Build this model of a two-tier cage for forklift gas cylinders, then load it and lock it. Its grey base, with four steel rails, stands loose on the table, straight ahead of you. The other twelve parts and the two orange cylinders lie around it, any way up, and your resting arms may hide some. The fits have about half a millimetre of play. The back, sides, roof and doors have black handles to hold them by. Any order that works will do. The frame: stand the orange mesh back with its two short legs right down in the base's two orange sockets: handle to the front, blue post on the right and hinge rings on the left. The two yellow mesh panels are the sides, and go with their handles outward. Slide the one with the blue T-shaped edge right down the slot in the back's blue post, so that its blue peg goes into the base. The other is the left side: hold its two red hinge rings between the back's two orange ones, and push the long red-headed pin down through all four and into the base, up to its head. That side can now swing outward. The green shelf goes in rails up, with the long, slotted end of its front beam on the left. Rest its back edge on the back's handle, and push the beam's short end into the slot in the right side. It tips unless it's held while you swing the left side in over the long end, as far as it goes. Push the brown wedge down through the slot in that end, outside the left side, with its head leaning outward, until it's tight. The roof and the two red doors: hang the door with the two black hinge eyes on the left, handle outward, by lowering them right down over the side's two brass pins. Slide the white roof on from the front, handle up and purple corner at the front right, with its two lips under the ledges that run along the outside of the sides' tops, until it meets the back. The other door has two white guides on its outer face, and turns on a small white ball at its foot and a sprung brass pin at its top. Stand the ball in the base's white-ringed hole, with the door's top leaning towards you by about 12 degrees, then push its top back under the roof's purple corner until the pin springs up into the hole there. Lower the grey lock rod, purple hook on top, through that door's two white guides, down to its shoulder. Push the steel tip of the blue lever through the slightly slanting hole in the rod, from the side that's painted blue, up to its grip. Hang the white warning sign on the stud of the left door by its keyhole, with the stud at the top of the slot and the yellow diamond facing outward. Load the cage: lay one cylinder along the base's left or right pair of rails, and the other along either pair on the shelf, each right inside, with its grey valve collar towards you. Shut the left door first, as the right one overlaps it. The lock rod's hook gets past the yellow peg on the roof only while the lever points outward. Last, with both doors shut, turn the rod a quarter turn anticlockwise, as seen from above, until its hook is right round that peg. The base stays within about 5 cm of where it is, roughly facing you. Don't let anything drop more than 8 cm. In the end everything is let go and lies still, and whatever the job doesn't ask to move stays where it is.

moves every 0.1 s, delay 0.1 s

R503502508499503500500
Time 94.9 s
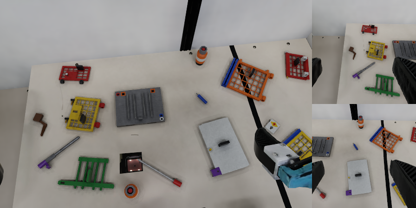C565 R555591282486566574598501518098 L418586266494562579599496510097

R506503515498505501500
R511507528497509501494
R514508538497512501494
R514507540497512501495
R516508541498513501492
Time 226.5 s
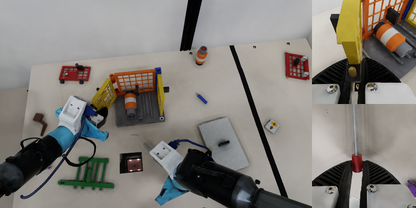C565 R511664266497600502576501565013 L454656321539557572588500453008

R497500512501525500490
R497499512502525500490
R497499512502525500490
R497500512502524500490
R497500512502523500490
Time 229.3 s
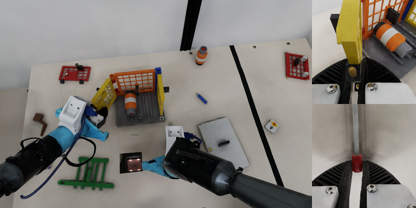C565 R508667275499600505600501501013 L454656321539557572588500453008

R504509497
R504508497
R505507496499499497490
R505507496499499497490
R505507496499500497490
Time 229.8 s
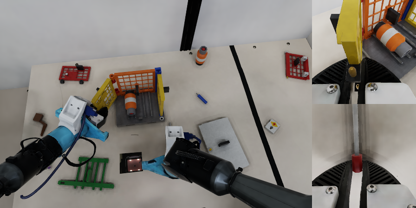C565 R508668275499600506600501501013 L454656321539557572588500453008

R504506495
R503505496
R502503498
R501501498
hold
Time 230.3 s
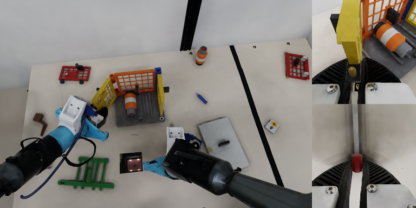C565 R509669275501600505600499500013 L454656321539557572588500453008

hold
hold
R501500500499500500518
R501500500499500500518
R500500500500500500515
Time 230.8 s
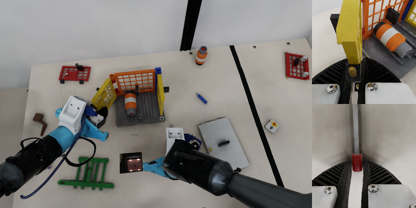C565 R509669275501600505600499500027 L454656321539557572588500453008

hold
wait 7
R500494499
R499488498500499500500
R499478498500497501500
R498469498500496501500
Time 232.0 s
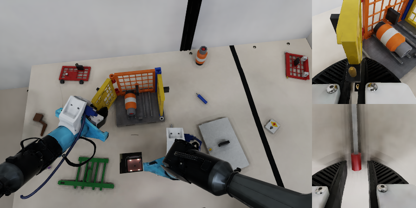C565 R510668274502600505600498501028 L454656321539557572588500453008

R498470498501490501500
R498475498502486500500
R499484497502480499505
R499490498502477498505
R499492500503475498505
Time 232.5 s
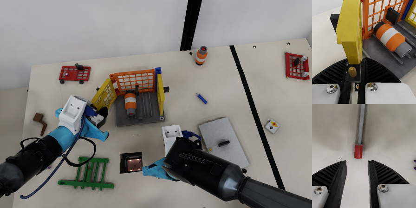C565 R509661273502600505599498516030 L454656321539557572588500453008

R499493501503474498500
R499493502504474498500
R499493501503474498500
R500493501503474498505
R500494500503474498505
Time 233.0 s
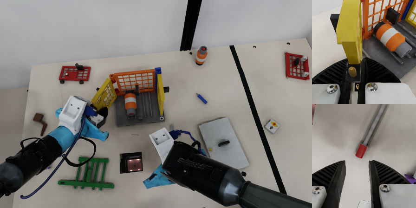C565 R509660273502600508587494549033 L454656321539557572588500453008

R501494500503473497505
R501495500503473497500
R501495500503474497505
R501495499503474497500
R501495500503474497500
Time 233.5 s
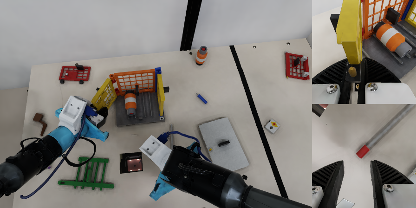C565 R509659272503599511564490576038 L454656321539557572588500453008

R501495500503474497500
R500495500503474497505
R500495500503474497505
R500495500503474496505
R500494500503474496500
